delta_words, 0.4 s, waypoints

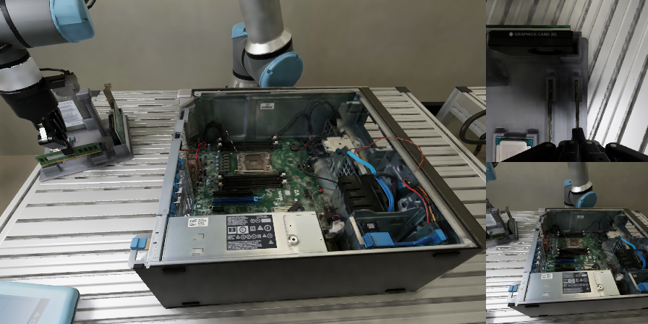R -414 405 428, 0 100 1, 39 0 -92, 2. Camera 469, 1 72 69, 100 -1 0

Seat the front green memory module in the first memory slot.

R right 8 up 152 near 25 tipaway 0 close 2
